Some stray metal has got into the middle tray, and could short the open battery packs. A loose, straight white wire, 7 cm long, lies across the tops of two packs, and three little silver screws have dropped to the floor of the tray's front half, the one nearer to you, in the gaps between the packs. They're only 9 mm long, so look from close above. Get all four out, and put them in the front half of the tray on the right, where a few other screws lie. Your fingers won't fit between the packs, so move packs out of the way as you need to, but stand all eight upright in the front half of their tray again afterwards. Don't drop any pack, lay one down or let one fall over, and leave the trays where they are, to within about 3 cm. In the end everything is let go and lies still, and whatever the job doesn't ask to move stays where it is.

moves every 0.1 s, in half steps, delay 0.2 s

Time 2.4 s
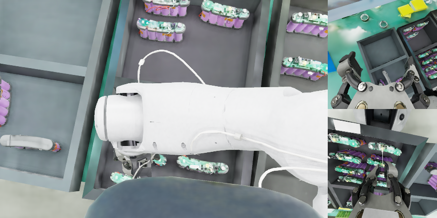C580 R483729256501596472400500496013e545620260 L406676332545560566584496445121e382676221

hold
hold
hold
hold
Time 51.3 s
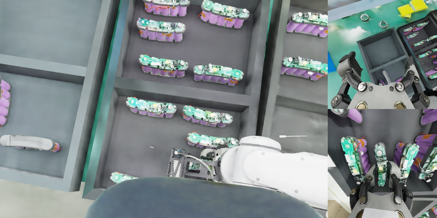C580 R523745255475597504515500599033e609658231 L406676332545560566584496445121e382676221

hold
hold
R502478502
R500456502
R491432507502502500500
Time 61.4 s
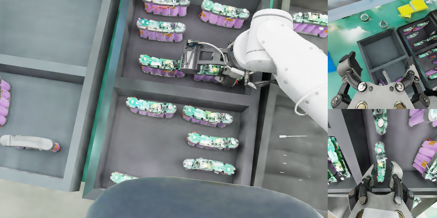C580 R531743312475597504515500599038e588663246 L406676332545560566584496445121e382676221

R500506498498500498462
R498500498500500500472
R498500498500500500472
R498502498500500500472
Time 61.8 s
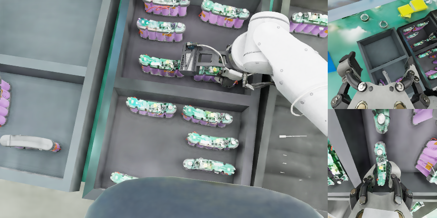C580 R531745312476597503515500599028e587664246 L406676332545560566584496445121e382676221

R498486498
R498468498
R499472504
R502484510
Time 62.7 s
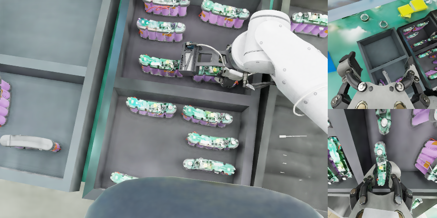C580 R531742311476597503515501599028e588663246 L406676332545560566584496445121e382676221

hold
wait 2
R500476500
R500452500
R496406503
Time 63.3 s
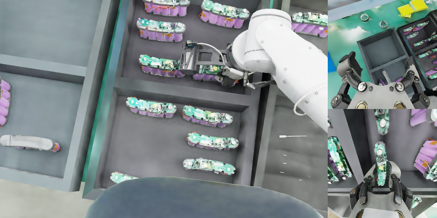C580 R531741312476597503515501599028e589662246 L406676332545560566584496445121e382676221

R496378499
R470390476
R450420451
R422464413e510472502
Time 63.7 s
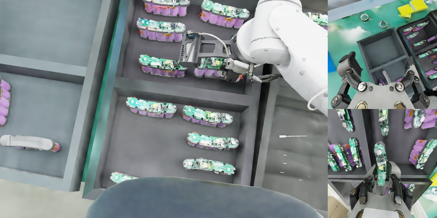C580 R529723310476597503516501599028e592656247 L406676332545560566584496445121e382676221

R407488399e499480508
R403502385
R399502384
R397512384498494502490
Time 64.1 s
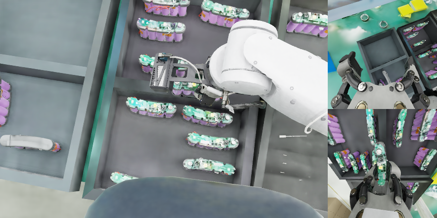C580 R514715294476597504517500599028e593652248 L406676332545560566584496445121e382676221

R397522384498494502490e446504529
R411550398e443506525
R428570416500494498490
R452592441
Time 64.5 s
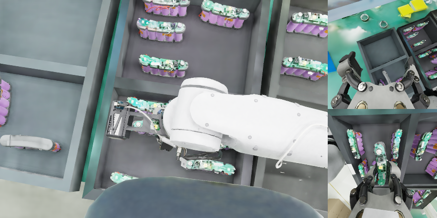C580 R494719272474597504517501599028e585655251 L406676332545560566584496445121e382676221

R465602455
R486594474
R493584481
R498556490
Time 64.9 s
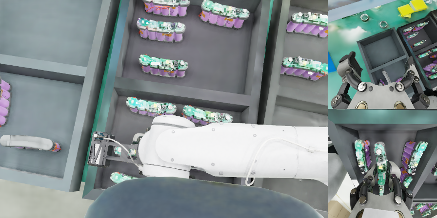C580 R485736263475597504515500599028e577661253 L406676332545560566584496445121e382676221

R498534490
R497514494
R499508494
R499506494
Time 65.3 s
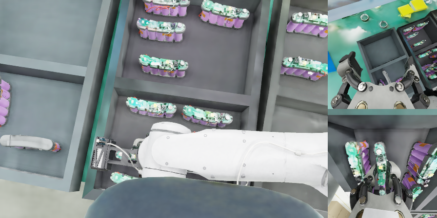C580 R485745262475597503515501599028e575665251 L406676332545560566584496445121e382676221

R499506494
R499506494
R499506494
R499506494
R499506494
R499506494500498500514
R499506494500498500511
R499506494500498500509
R501504496
hold
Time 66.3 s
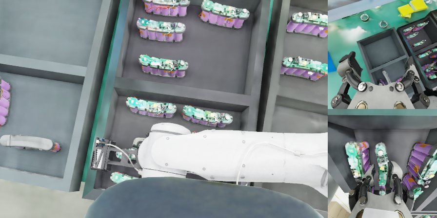C580 R484745261475597503515501599038e575666251 L406676332545560566584496445121e382676221

hold
R500476500
R500452500
R499430508
R500424514
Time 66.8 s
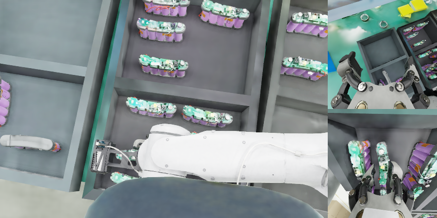C580 R485743260476597502514501599038e575665251 L406676332545560566584496445121e382676221

R508450551
R513480587
R525496624
R528496643
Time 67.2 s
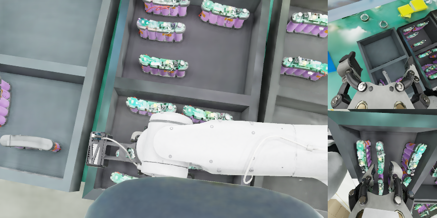C580 R485732266475597502513501599038e576660253 L406676332545560566584496445121e382676221

R528496654
R527496652
R524494642
R522494632
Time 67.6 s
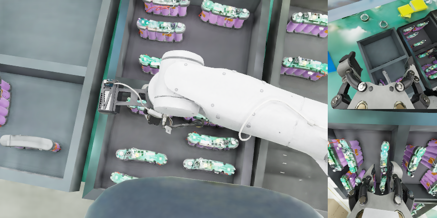C580 R490733293475597502513501599038e573656256 L406676332545560566584496445121e382676221

R512502593
R507510558e458510502
R500508524e478512499
R497504505
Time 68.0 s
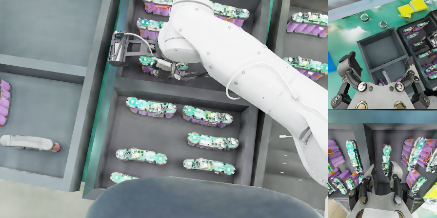C580 R495733315476597503514500599038e563654258 L406676332545560566584496445121e382676221

R498498500
hold
hold
R503516504
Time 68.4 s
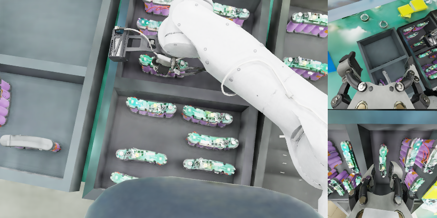C580 R494734317475597503514500599038e560655258 L406676332545560566584496445121e382676221

R505534505
R504552501
R502556498
R499542496
R499526496
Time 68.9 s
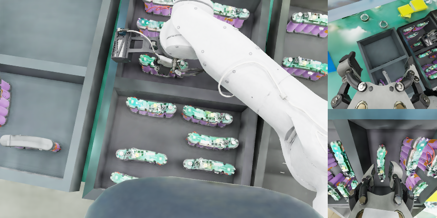C580 R495741318475597504514500599038e558658257 L406676332545560566584496445121e382676221

R500512498500500502462
R502506500500500500462
R504502501500500500471
R504502499500500498471
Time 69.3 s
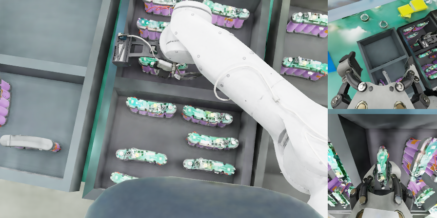C580 R495745318474597503514501599029e556660257 L406676332545560566584496445121e382676221

R504502499500500498471
R504486499
R504470499
R499472504
R495482507
